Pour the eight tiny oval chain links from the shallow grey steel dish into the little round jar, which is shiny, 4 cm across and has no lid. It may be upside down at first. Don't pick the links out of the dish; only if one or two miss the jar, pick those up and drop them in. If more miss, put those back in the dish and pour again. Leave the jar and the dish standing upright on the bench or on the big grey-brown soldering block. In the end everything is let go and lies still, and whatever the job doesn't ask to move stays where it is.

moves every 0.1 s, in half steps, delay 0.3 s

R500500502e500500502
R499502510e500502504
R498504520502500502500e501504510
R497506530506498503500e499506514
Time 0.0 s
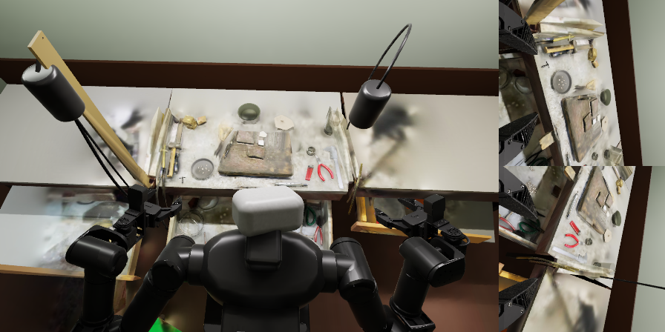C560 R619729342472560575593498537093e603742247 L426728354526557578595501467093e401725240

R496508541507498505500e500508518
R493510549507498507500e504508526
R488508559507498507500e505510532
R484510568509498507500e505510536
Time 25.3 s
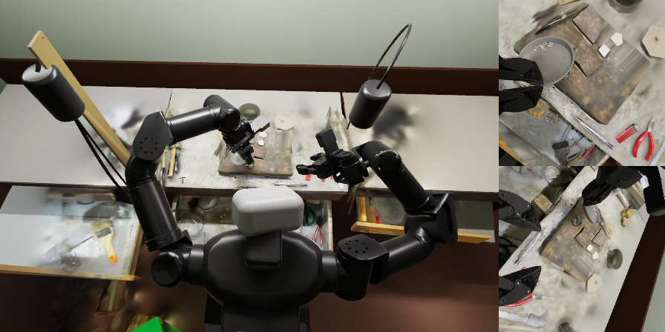C560 R551725382465576555584498555058e630702309 L499749397521597511562496421004e429659350

L513498505497496488497
L513498505497496488497
L518496504494496484497
L513498505497494486497
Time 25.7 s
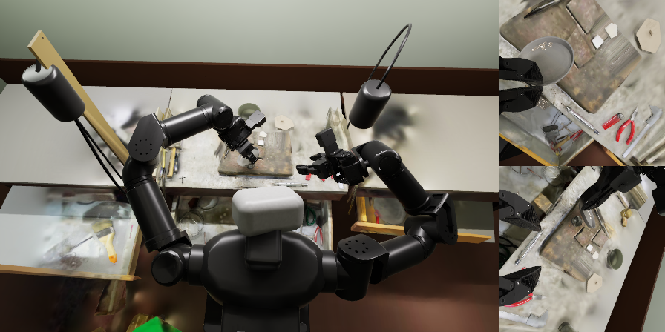C560 R551725382465576555584498555058e630702309 L502749398531595508563485424004e426662350

L513496505497496488497
L514496501495496486497
L515496505497496486497
L509498505497496490497
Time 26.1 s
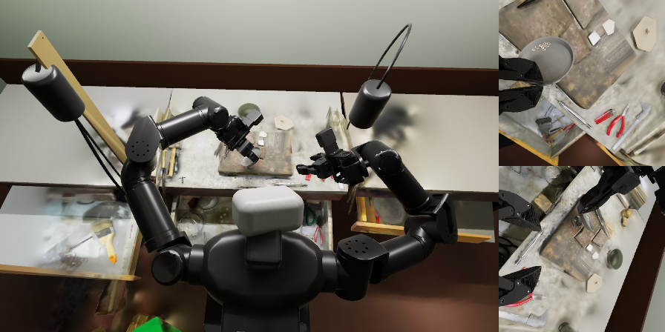C560 R551725382465576555584498555058e630702309 L506749398540592505563476426004e423665350

L510496503499498492497
L510494503499498490497
L510496503497498490497
L508498503497498492497
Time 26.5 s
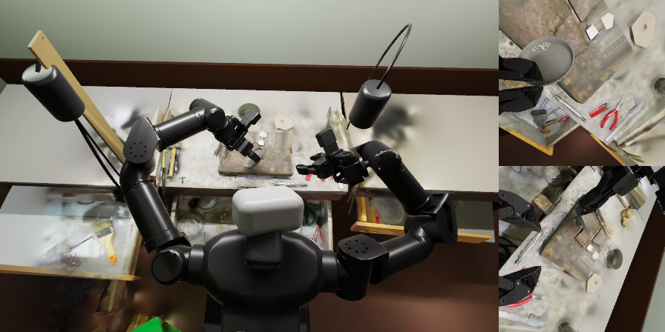C560 R551725382465576555584498555058e630702309 L508749398547588504563470428004e421667350

L509496505499496492497
L507494505499498494497
L512490501497496488497
L520482504496494482497
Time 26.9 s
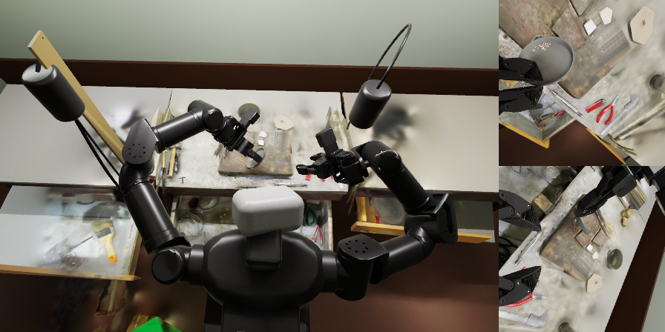C560 R551725382465576555584498555058e630702309 L510749398552586503562465430004e420669350

L512488503497496488497
L504494502
L502496502
L502496502
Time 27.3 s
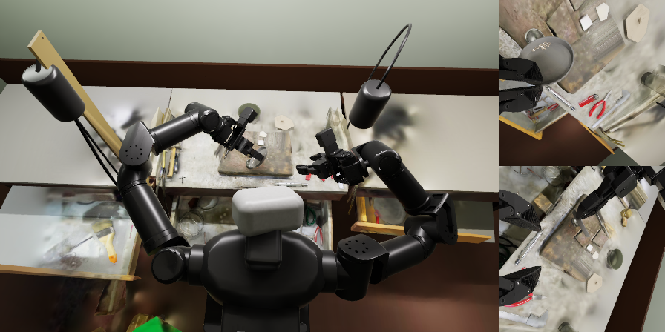C560 R551725382465576555584498555058e630702309 L512747398558581502560458432004e418671349

L502496502
L500496502
hold
hold
hold
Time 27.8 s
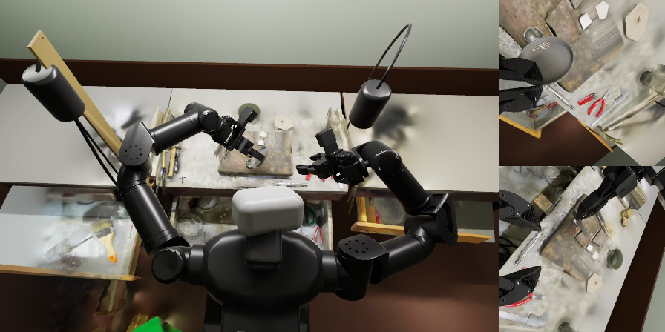C560 R551725382465576555584498555058e630702309 L513747398559581502560458432004e417672349

L494502501495498492497
L490508499491496485497
L482512504490496483497
L482510502490498483497
L484502506493498485497
L487502507494500484497
L487498507496500484497
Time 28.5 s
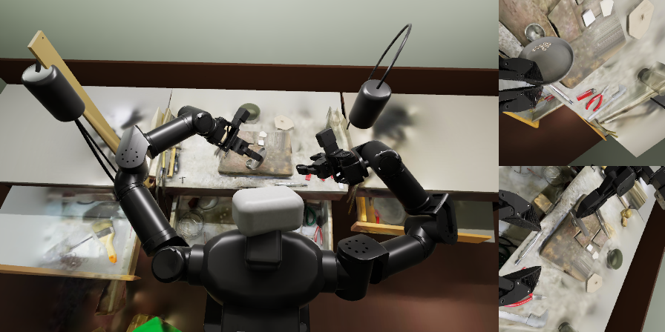C560 R551725382465576555584498555058e630702309 L510748398569572497554445437004e413675348

L484500506497498486497
L486498505495498486497
L488498505495500486497
L492500505497500492497
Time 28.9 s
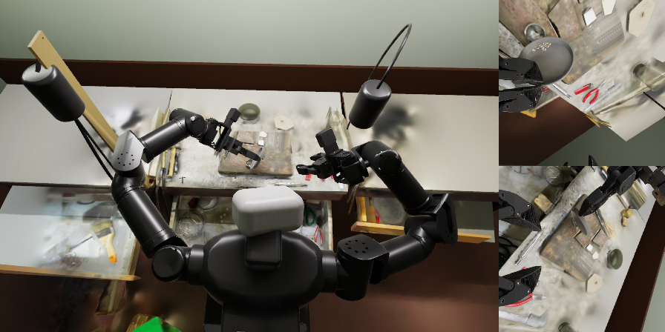C560 R551725382465576555584498555058e630702309 L508747399577564494548437439004e410679346

L492500505499498494497
L492496503499500490497
L490500501497500492497
L490502503497500492497
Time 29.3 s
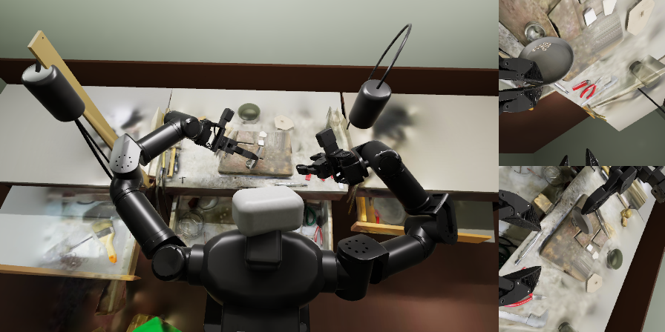C560 R551725382465576555584498555058e630702309 L506746400581558493543433440004e408681345

L490498505497500492497
L490500505497498492497
L494502503497498494497
L492504503497500494497
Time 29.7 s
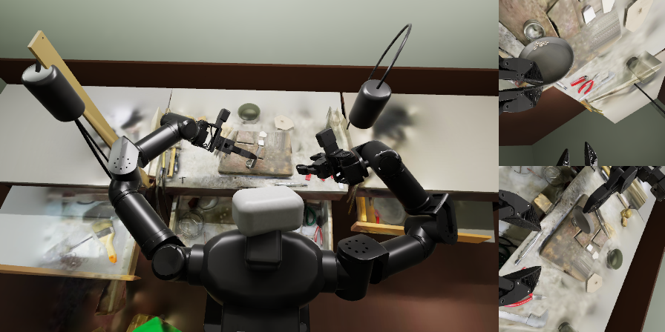C560 R551725382465576555584498555058e630702309 L505745400585553492539429442004e407682344

L492500503497500492497
L490502503497500492497
L492502503
L492502503499498494497
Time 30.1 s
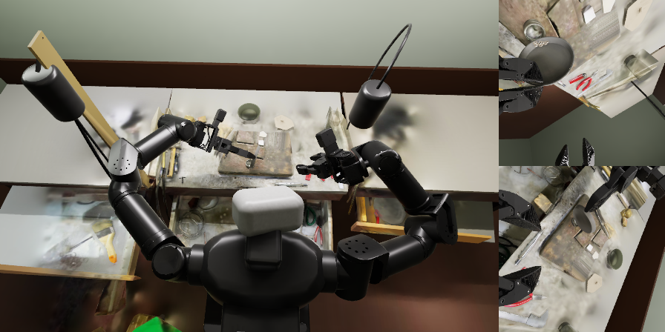C560 R551725382465576555584498555058e630702309 L503745400588548491535425443004e406684344

L492502503497500492497
L490504501495500492497
L494504503
L498506498
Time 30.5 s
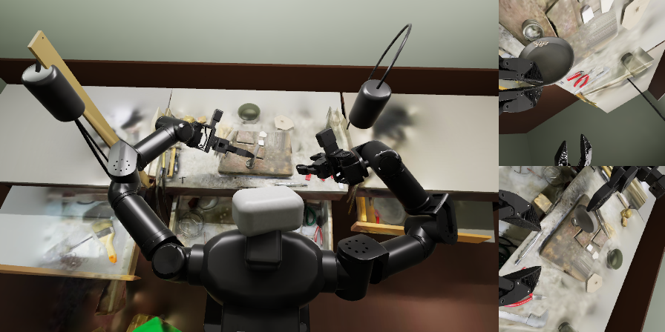C560 R551725382465576555584498555058e630702309 L502745401590543491531423444004e405685344

L498504498
L498504498
L500504498
L500504498
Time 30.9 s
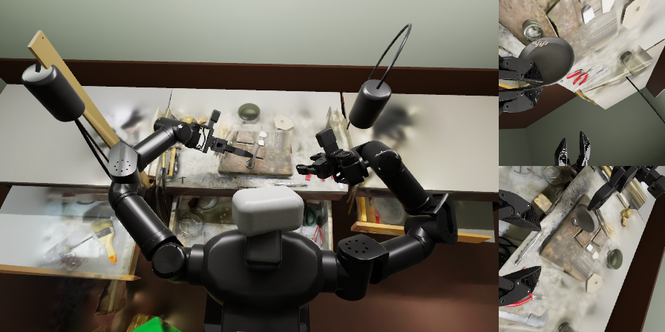C560 R551725382465576555584498555058e630702309 L501745401591541491530422445004e405686344

L500504498
hold
hold
hold
hold
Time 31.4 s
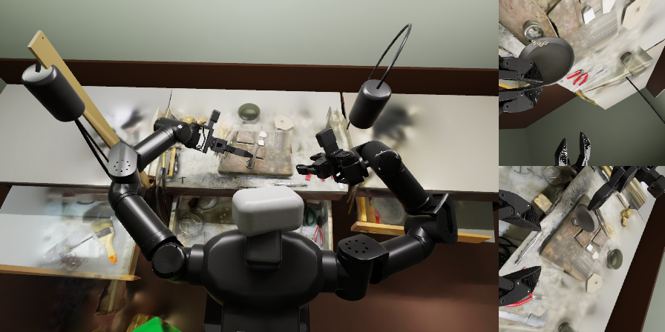C560 R551725382465576555584498555058e630702309 L501745401590542490530422445004e405686343

hold
L494500503495500492497
L488498505491500487497
L485502509493498487497
L487502507495500488497
